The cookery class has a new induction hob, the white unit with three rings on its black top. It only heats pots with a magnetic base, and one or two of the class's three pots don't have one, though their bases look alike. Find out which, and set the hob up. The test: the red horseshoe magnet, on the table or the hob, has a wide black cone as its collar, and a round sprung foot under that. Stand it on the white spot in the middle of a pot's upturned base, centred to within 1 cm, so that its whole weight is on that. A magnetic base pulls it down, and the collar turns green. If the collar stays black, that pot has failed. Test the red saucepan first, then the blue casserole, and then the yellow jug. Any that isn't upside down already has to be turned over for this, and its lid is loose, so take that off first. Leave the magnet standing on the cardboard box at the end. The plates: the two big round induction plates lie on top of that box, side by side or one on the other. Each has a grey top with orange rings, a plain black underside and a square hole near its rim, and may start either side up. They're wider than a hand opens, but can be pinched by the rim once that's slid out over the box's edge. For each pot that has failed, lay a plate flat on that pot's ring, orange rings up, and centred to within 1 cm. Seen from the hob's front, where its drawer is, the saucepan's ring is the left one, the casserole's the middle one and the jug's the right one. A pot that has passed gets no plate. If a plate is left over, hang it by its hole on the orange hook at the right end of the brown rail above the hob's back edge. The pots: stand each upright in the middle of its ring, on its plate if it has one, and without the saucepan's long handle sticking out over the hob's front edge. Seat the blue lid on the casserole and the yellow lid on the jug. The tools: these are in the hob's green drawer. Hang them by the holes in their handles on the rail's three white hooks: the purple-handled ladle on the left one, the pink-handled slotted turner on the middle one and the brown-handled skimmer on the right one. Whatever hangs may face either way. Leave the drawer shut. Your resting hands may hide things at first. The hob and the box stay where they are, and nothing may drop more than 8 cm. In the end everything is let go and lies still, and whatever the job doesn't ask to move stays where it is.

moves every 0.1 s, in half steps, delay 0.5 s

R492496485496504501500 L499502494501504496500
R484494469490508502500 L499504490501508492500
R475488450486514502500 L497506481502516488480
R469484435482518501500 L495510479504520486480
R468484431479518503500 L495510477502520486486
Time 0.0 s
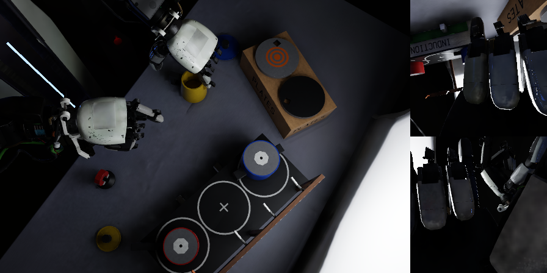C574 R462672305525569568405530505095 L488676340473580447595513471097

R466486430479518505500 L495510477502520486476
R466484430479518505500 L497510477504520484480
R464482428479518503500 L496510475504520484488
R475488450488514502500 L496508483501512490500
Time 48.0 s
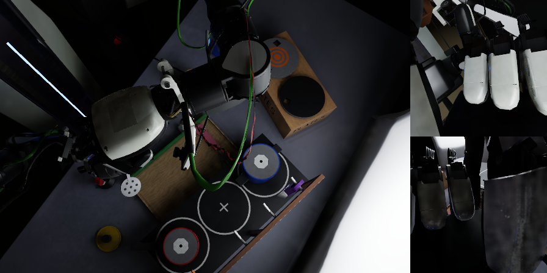C574 R467643276552470420416464459015 L469631284450580534417467455035

R507502497504500501490 L535524552509490483500
R509502495506500501490 L539528564509488481500
R507500497 L533522547506490487500
R513502496510502501490 L531522547506490487500
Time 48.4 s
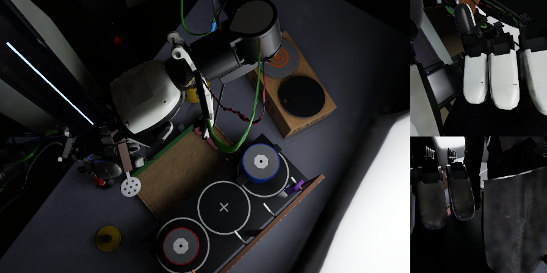C574 R467643276552470420416464459015 L476633294456582536417478449035

R519506493516502504490 L535526554509490483500
R524508491520502503490 L539528564511488481500
R517504496514500502490 L533522547508490485500
R521504497514502502490 L531522547506490487500
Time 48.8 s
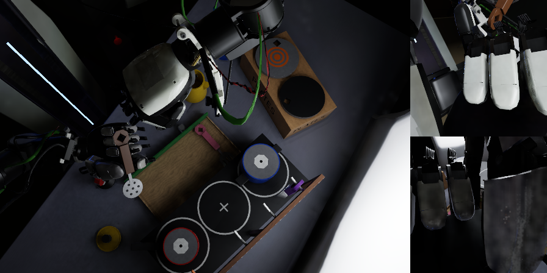C574 R468644275552471420417464458015 L482637303461584537419487443035

R525508492520502503490 L536524554509490483500
R529508492524502504490 L541528565509488481500
R521504495516502502490 L533522549506490487500
R521504495516502500490 L531520549508490487500
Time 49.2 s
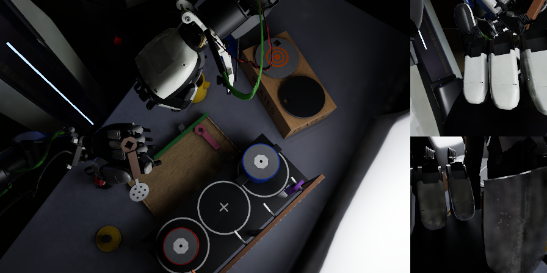C574 R472645273551481416417466457015 L488641314466585539422498437035

R525508492520502503490 L536524556511488483500
R530510490522502503490 L539526564511488481500
R521504495514500502490 L531522551508490487500
R523504495516500502490 L531520549506490487500
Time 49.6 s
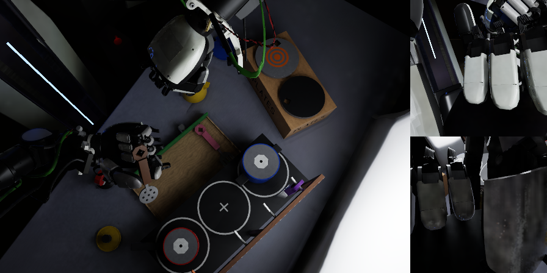C574 R476647271550493414417469454015 L494645324471587541427508432035

R527508492522502503490 L536524556508490485500
R532508491524504504490 L541526567511488483500
R521502495514502500490 L529520549508490487500
R527506494520502503490 L526518544506492487500
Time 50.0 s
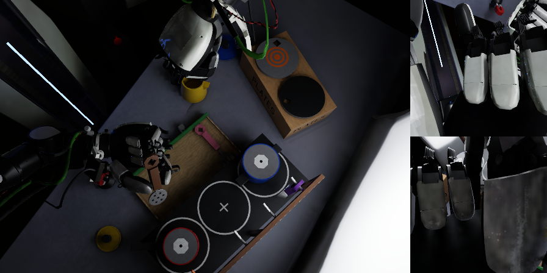C574 R480649269548506413416473452015 L500649334476586544432518429035

R538514487532502505490 L529520549508492485500
R549512483536504505490 L523514536506492489500
R549510481534504505490 L513508520505494495500
R549512481536504505490 L505502505
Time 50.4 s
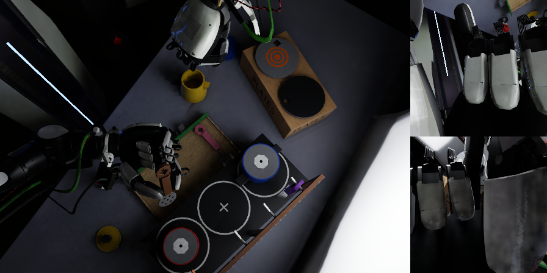C574 R484651267546518413416477450015 L505653342480586547438526426035

R549512483536504505490 L506500501
R551510481534504505490 L506500501
R547508483532504505490 L506502501
R532504489520502503490 L506502501
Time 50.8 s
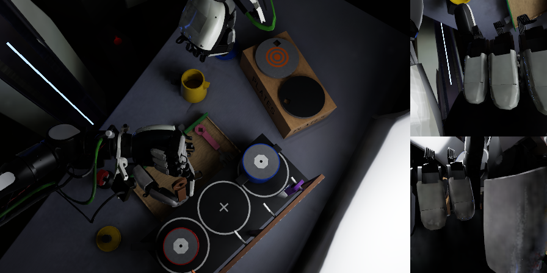C574 R492654264543540419415486449015 L509656351484585549444533424035

R526502490512502502490 L506502503
R524506489512502502490 L506502503
R524506489512500502490 L506502503
R520504491508500501490 L506502503
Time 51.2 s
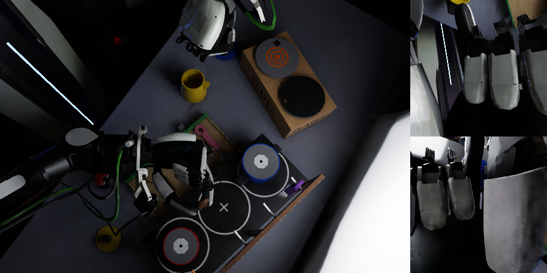C574 R501658260538561430414495449015 L509656351484585549444533424035

R513502492 L506502503
R511502496504500501490 L504500503
R511504496 L504500501
R511502494
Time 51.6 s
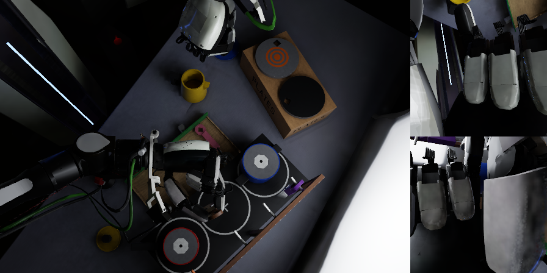C574 R505659258535568436413498450015 L509656351484585549444533424035

R511502494
R509500493502500498490
R506500499
R504498501
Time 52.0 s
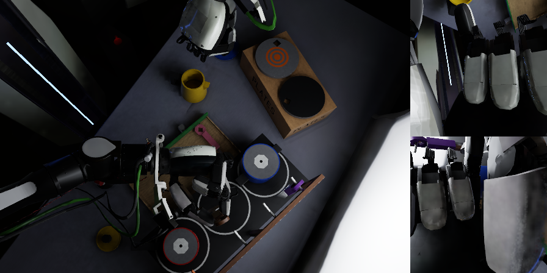C574 R508661256534571439413499450015 L509656351484585550445534424035

R502498502
R502498502
R502498502
hold
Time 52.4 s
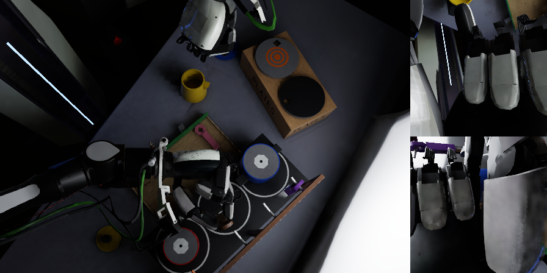C574 R509661254534572440413500450015 L509656351484585550445534424035

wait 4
R508500497
R517502492
R520504489
R518506487
R512506490
R510504489
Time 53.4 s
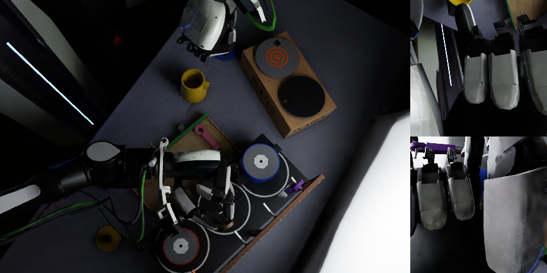C574 R510661254535572440413500450015 L509656351485585550445534424035

R509506491
R510506489
R507508491
R507510491
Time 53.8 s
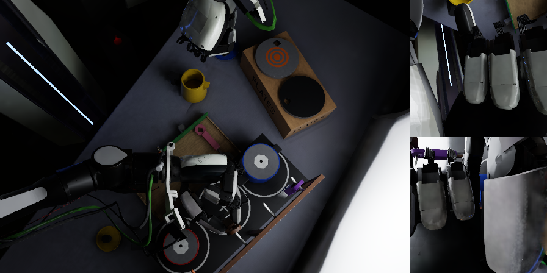C574 R513662252535572440413501450015 L509656351485585550445534424035

R507510491
R503508494
R500506498
R498504500
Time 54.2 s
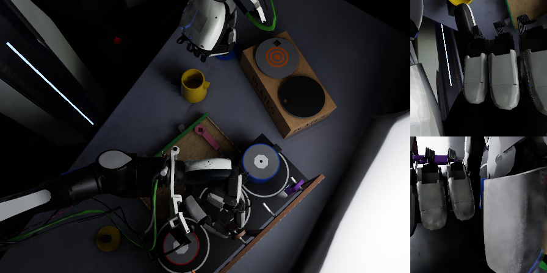C574 R515663251535572440413501450015 L509656351485585550445534424035

hold
hold
hold
hold
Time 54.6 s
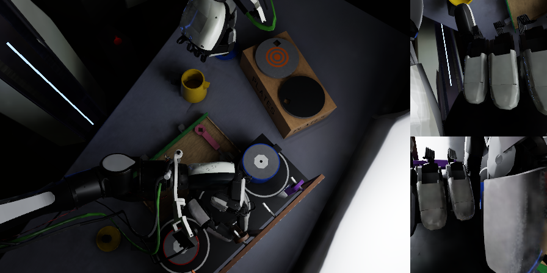C574 R516663249535572440413501450015 L509656351485585550445534424035

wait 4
R500500500500500500532
R500500500500500500532
R500500500500500500524
R500500500500500500515
R500500500500500500510
R500500500500500500507
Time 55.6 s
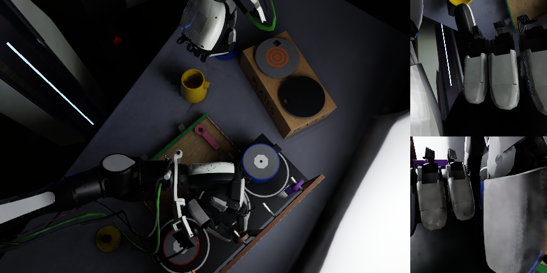C574 R516664249535572440413501450015 L509656351485585550445534424035

R500500500500500500505
R500500500500500500505
R500500500500500500505
hold
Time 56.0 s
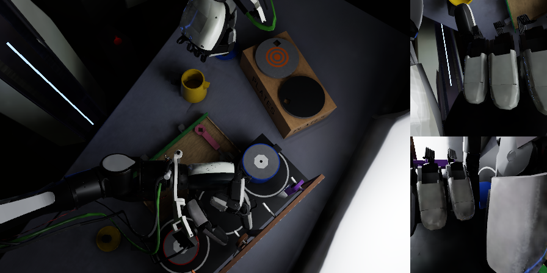C574 R516664249535572440413501450035 L509656351485585550445534424035

hold
hold
hold
hold
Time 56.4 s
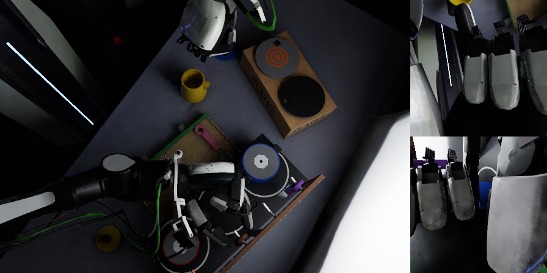C574 R516664249535572440413501450037 L509656351485585550445534424036

hold
hold
hold
hold
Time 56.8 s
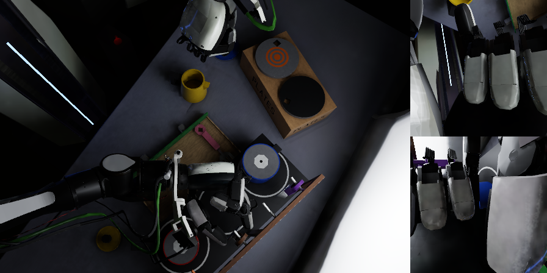C574 R516664249535572440413501450037 L509656351485585550445534424036

hold
hold
hold
hold
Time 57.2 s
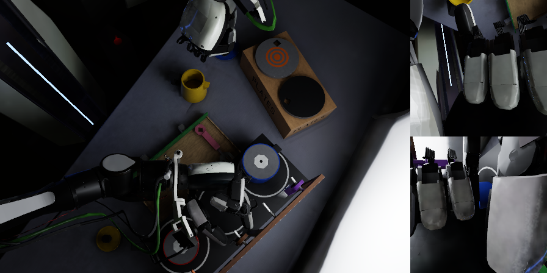C574 R516664249535572440413501450037 L509656351485585550445534424036

hold
hold
hold
hold
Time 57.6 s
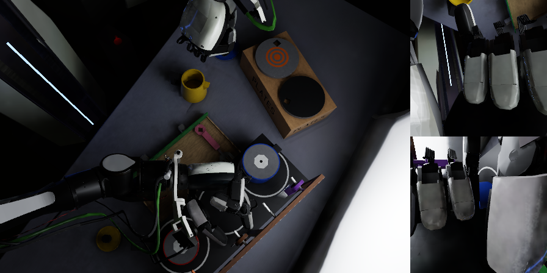C574 R516664249535572440413501450038 L509656351485585550445534424036

hold
hold
hold
hold
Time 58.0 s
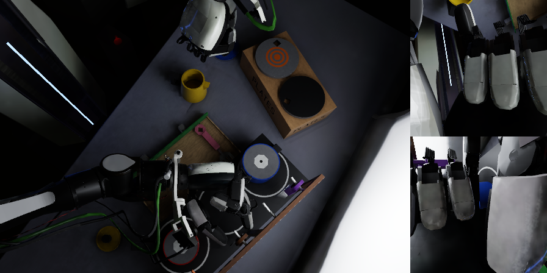C574 R516664249535572440413501450038 L509656351485585550445534424036

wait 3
R497498504 L498510490494502499500
R495494509 L495522477490506499500
R489488519 L489536462486506500494
R486484526 L485546451482508499494
R486482526 L485544453484506500500
R474482526496498499500 L485546453484506500493
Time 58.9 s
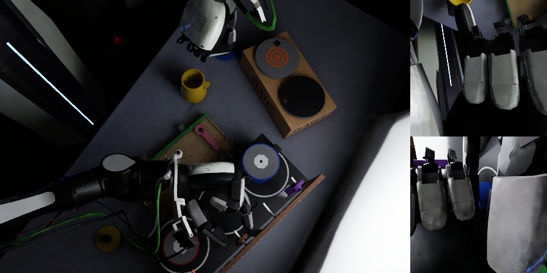C574 R516664249535572440413501450038 L510656350485586549444534424036

R463486529492498499500 L486548447482508497494
R455488532490498499500 L484550447482508499500
R467496521494498499500 L485534465490504502500
R459502518490496499495 L485536465490504502500
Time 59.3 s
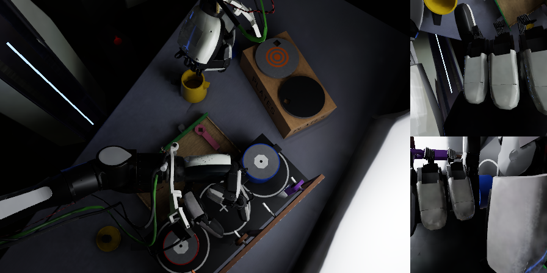C574 R514663253535572440414500450038 L509663342490591540440527424035

R444504520482494497495 L489542452482508497500
R430508522478494499500 L488552448482506499500
R449508519486496502500 L487538466490502502500
R447508516486496500494 L487538466490504502500
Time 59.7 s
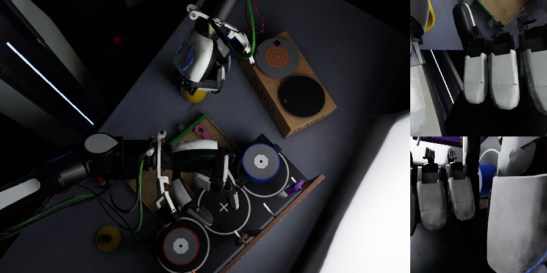C574 R508659259537568437414498448038 L507672332495596529436519426030

R439504519480494497494 L489544452484508500500
R426510523476492498500 L488554448484506500500
R449512517486496502500 L487538466490504502500
R449508517486496500500 L489528476493502503500
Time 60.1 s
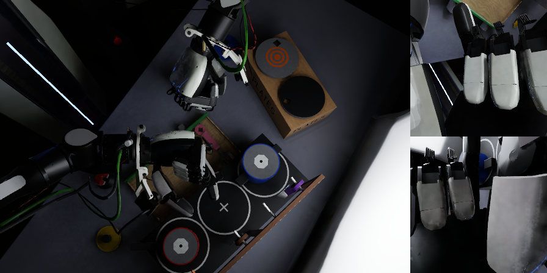C574 R498660263540560431416493446038 L504679323498599517432511428030

R439504519480494497500 L496524475492504501500
R426510523476492498500 L496530471490504499500
R449512515488496502500 L493522481494502501500
R454508513488496500500 L493512495
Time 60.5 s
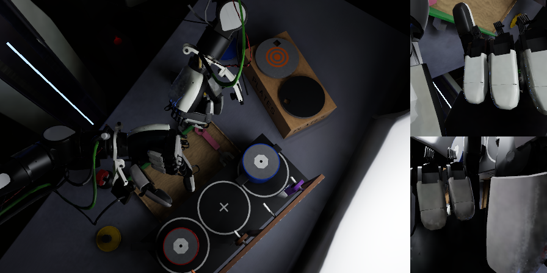C574 R488661267544550425419487443033 L503687314500600506428504431030

R451502515482496497500
R447508516484496500500
R456510514488496502500
R468506511492496501500
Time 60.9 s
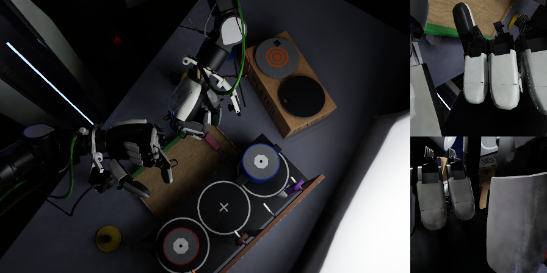C574 R477662271548539422421481442033 L502691309501600499426500433030

R475504508494498499500
R477502507494498499500
R481502507494498499500
R483504508
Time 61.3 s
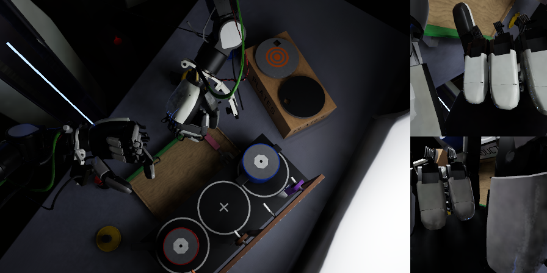C574 R468662273551529419422476442033 L501692308500600499426499433030

R485504506496500501500
R487502506496500501500
R487502506496498499500
R487502506
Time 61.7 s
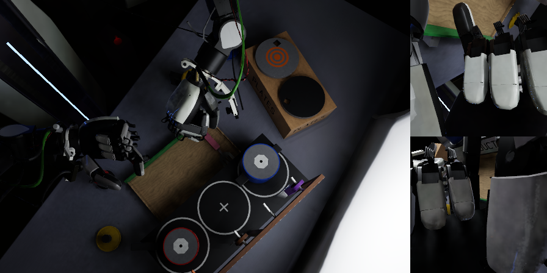C574 R463663275553524419423473442033 L501692309500600499426499433030

R491502505
R498502502
hold
hold
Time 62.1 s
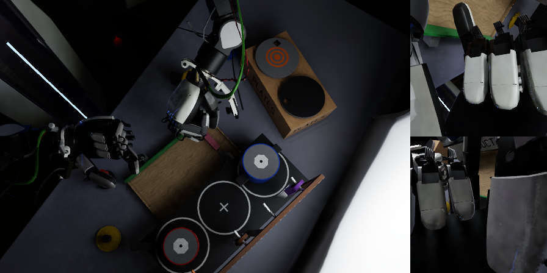C574 R461663275553521418423471443033 L501692309500600499426499433030

L502512498
L503524494500504500500
L505538493
L502546488
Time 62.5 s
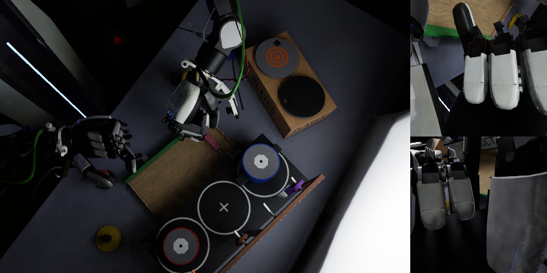C574 R459663276554521418424471443033 L501692309500600499426499433030

L499540492
L499530492
L497516493500502500472
L496508497500502500472
L496502499500500500485
